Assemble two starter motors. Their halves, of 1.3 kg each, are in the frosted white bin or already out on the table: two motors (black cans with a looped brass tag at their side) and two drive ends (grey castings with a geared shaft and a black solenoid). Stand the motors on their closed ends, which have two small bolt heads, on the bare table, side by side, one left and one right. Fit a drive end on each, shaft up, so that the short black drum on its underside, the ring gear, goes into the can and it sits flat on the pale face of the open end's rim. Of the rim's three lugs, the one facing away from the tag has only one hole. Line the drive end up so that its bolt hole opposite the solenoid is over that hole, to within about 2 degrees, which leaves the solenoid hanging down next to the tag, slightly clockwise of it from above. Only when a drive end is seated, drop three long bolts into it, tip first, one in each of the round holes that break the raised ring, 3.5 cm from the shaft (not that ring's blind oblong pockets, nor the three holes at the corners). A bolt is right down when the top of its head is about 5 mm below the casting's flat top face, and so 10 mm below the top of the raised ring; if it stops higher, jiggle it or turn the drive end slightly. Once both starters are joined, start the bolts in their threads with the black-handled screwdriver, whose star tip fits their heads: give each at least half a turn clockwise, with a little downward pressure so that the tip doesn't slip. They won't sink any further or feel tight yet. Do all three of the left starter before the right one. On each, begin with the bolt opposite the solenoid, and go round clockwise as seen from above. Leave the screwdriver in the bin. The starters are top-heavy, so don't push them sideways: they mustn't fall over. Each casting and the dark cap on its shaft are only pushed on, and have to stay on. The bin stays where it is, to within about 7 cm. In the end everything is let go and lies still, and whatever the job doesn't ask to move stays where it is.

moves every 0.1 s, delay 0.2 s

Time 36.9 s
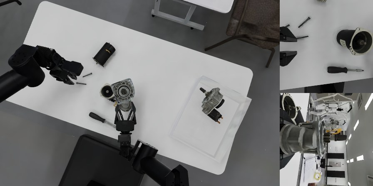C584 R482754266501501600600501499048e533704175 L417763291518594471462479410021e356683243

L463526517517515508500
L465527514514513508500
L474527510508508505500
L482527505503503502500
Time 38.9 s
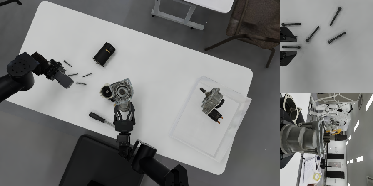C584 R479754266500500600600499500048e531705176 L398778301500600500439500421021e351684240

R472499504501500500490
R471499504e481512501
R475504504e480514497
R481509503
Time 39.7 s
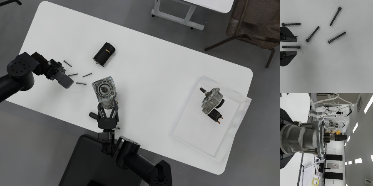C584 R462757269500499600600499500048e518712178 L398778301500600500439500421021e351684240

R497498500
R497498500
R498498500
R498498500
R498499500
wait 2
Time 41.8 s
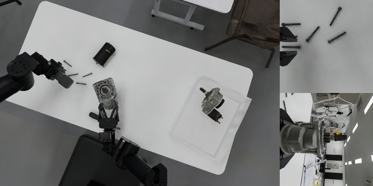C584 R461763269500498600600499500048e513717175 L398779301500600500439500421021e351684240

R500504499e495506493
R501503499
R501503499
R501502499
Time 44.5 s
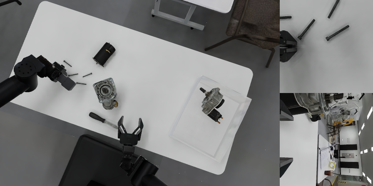C584 R491761250512519597599507486074e540708154 L398789301500600500437500422008e356689240

R557496504485509504507
R556496504485509505507
R557497505486509505500e519474486
R556498505486509504500e515477487
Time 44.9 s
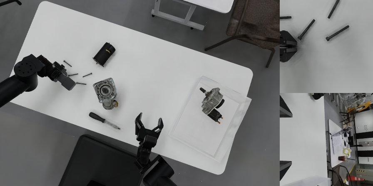C584 R511759252521537591596510474084e551698150 L398789301500600500437500422008e356689240

R558499504485510504500
R558499504486509505500
R559499505487509504500
R560501504487509503500
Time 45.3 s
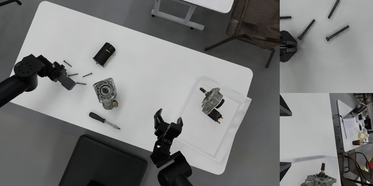C584 R536759255529559575590510457088e558686146 L398789301500600500437500422008e356689240

R559501505487508504500
R560502505488508504500
R560501505489508503500
R554504506490507503500
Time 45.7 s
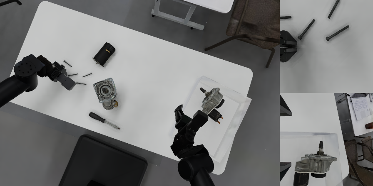C584 R559759257532574559584507446088e560680149 L398789301500600500437500422008e356689240

R550506507492506503500e494503522
R537513508495504502500e492508521
R526520508497503502500
R511517501
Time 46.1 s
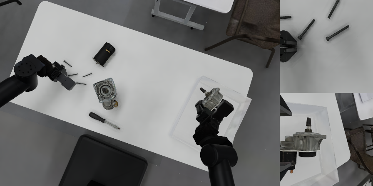C584 R580759260534581547579503438088e559678156 L398789301500600500437500422008e356689240

R504508497
R500506496
R499506496
R499506495
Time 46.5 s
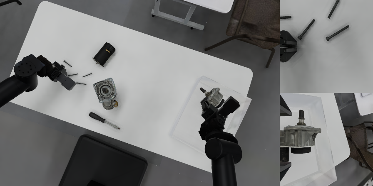C584 R585763263534582546578503437088e557679161 L398789301500600500437500422008e356689240

R500506495
R500505497
R500503498
R498502499
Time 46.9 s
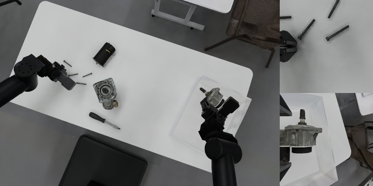C584 R585763262533583545578503437088e557680161 L398789301500600500437500422008e356689240

hold
hold
hold
hold
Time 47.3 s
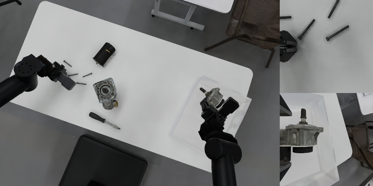C584 R585764262533583545578503437088e557680161 L398789301500600500437500422008e356689240

L505484499499499499494
L509468497498498497494
L520457499496495491494
L527456498493492487494
L529460499492492485494
L528464498492492485494
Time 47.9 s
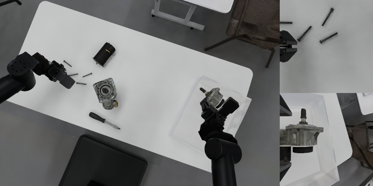C584 R585764262533583545578503437088e557680161 L404777298508599492442499419008e352686240

L526467498493492486494
L526469496493492485494
L525471496493492485494
L523472496493492485494
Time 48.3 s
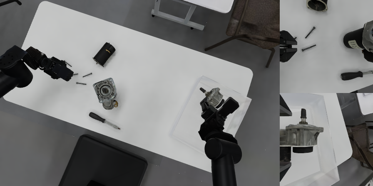C584 R585764262533583545578503437088e557680161 L415763296531593482452500412008e350684240

L524471496494492484494
L524471497495491485494
L525470496495491485494
L526469495495492484494
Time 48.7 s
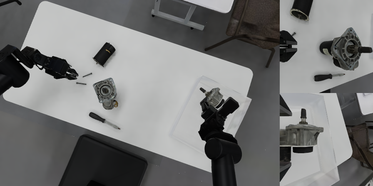C584 R585764262533583545578503437088e557680161 L426751293554581478463500407008e347684238

L526468495496493485494
L526468494497493486494
L523472495498494489494
L518478496499496492494
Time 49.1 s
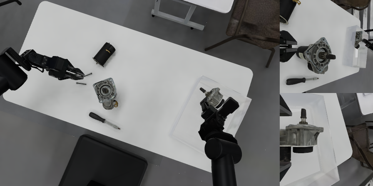C584 R585764262533583545578503437088e557680161 L437738291573565480474499403008e344684236

L510488498500498496494
L502496500
hold
L500498501
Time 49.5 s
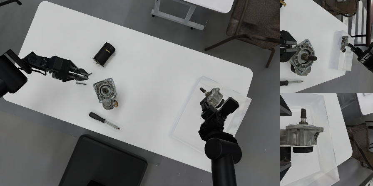C584 R585764262533583545578503437088e557680161 L443732289580558482478500402008e343685235

L501498501
L501498501
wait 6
L507500499498500492494
L515500497497500485494
L516505495495500481494
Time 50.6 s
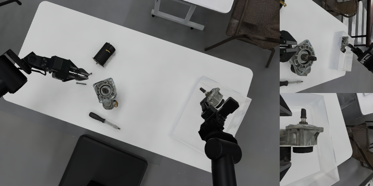C584 R585764262533583545578503437088e557680161 L444730290581556483479501402008e344686235

L517504494494500478494
L516506494493500477494
L516506494493500477494
L517507494494500481494
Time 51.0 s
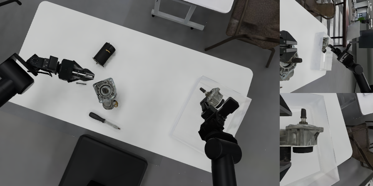C584 R585764262533583545578503437088e557680161 L450729289593532480479502402008e347693233

L518506494495500484494
L515509496497500491494
L511516497
L505510498
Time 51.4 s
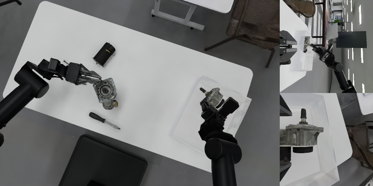C584 R585764262533583545578503437088e557680161 L457729287598502478478500402008e359705231

L502504498
L500502498
L500502498
L500502498
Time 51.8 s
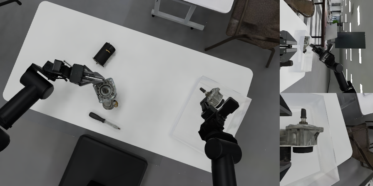C584 R585764262533583545578503437088e557680161 L460733286598500479479500402008e364707230

L500502498
L500502499
hold
L501504499
L501506499
L500507499
L500507499
L500508500
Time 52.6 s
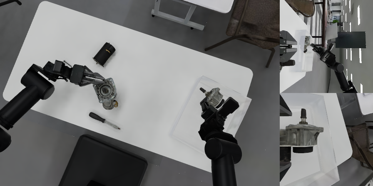C584 R585764262533583545578503437088e557680161 L460734286598500479479500402008e365708230

L500506500
L500505500
L500506500
L501506500
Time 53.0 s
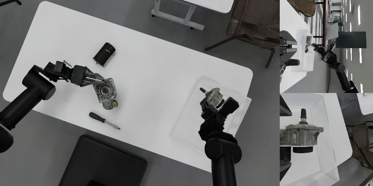C584 R585764262533583545578503437088e557680161 L460737286598500479479500402008e366709230

L501506500
L500506500
L500505500
L501505501
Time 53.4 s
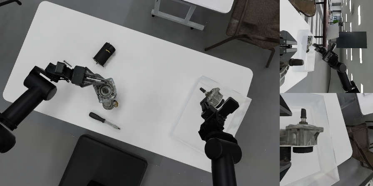C584 R585764262533583545578503437088e557680161 L460739286598500479479500402008e368709229

L501506501
L501504501
hold
hold
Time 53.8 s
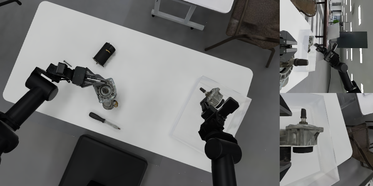C584 R585764262533583545578503437088e557680161 L460742286598500479479499402008e371710229

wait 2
L500499500501500500514
L500499500501500500511
L500499501500500500508
hold
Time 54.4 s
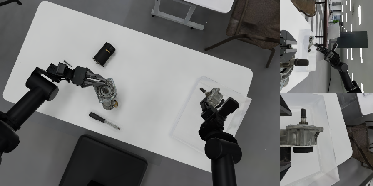C584 R585764262533583545578503437088e557680161 L460742286598500478478500402013e371710230

hold
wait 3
L490494502
L481486503
L479488504501492504500
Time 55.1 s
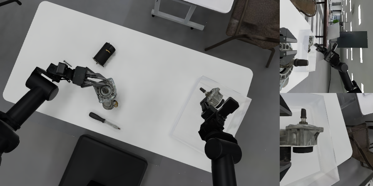C584 R585764262533583545578503437088e557680161 L460742286598500478478500402017e369710229

L483493503501485507500
L481497498501481510500
L480498498500478512500
L478500496498477513500
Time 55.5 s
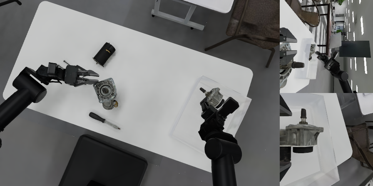C584 R585764262533583545578503437088e557680161 L453737290600507495495500400017e354706226

L480501495497476513500
L482503494496477512500
L483503495495477512500
L484506496494476512500
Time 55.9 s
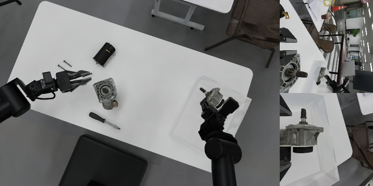C584 R585764262533583545578503437088e557680161 L444737292591525532533500406017e334696219

L487506496494476511500
L489509496492476509500
L491508497491476508500
L493508498490475507500
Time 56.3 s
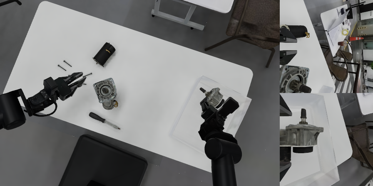C584 R585764262533583545578503437088e557680161 L436740292567544560566501425017e329691217

L495507499490475506500
L496507500490476504500
L496508500489476503500
L495510501488474503500
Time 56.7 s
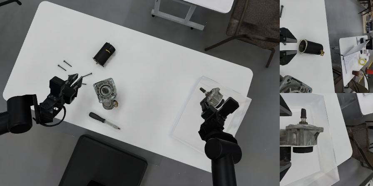C584 R585764262533583545578503437088e557680161 L431745292535561572590501456017e335698218

L496510501488474502500
L497511501488475500500
L496511501488474499500
L496512500488474497500
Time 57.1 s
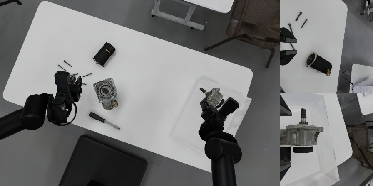C584 R585764262533583545578503437088e557680161 L427750292504574567600501493017e348708219

L496512500488474496500
L495513500488474496500e496428569
L480513506488470499500e502431563
L473515509487465499500e511452542
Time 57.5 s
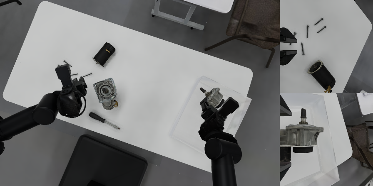C584 R585764262533583545578503437088e557680161 L428754290490585552597497523017e357711223

L478511511490467498500e515475523
L490510507492473494500
L495514501492475492500
L494516500492474490500
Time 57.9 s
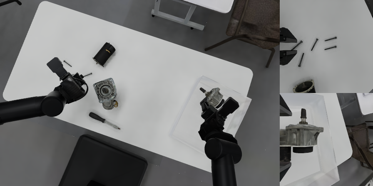C584 R585764262533583545578503437088e557680161 L422761291477594526575500566017e360693240

L495518498493474489500e505504499
L493519499494474489500e503503499
L493518500495475490500
L493518500497477490500
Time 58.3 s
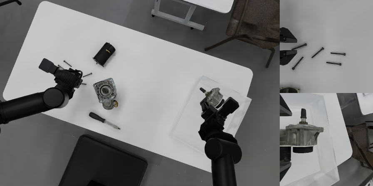C584 R585764262533583545578503437088e557680161 L419768291486599507544499590017e363696239

L494519498497480491500
L495521497498488494500e500507495
L497522498499495498500e502505497
L496513499
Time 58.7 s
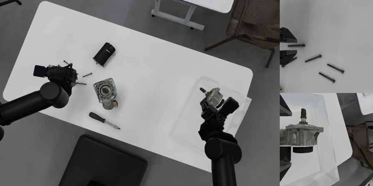C584 R585764262533583545578503437088e557680161 L417775292499600501515499599017e363700237

L499506498
L500502499
L500501499
L501501499
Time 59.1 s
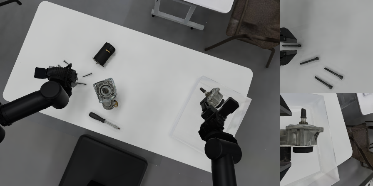C584 R585764262533583545578503437088e557680161 L416779292500600500512500599017e364701236

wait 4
L499509499
L498518499500501500500
L498519498
L498516499
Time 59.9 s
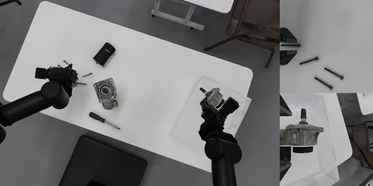C584 R585764262533583545578503437088e557680161 L416781292500600501513499599017e364701236

L500512500
L500509500
L501506500
L501504500
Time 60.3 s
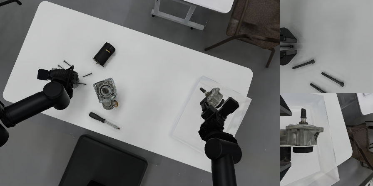C584 R585764262533583545578503437088e557680161 L415788291499600500514500599017e366704234

L501502500
L500502500
hold
hold
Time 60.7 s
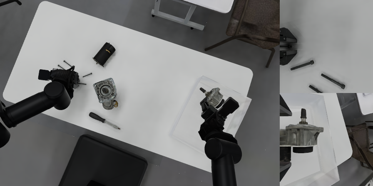C584 R585764262533583545578503437088e557680161 L416789291499600500513500599017e367704234

L500500500500500500483
L500500500500500500483
L500501500500500500492
L500501500500500500494
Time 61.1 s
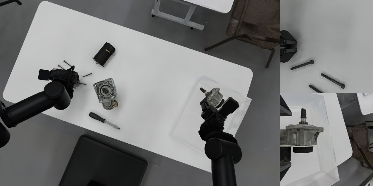C584 R585764262533583545578503437088e557680161 L416789292500600500513500599009e366704234

L500500500500500500494
L500500499500500500494
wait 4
L502487497500503501494
L503474495500505502494
L508466494502512506494
L512466491504518509494
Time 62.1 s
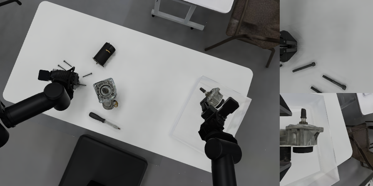C584 R585764262533583545578503437088e557680161 L416787290499600499516501599008e365703235

L516468487505524511494
L515469486506526512494
L516471486507527511494
L516472486508527511494e503473517
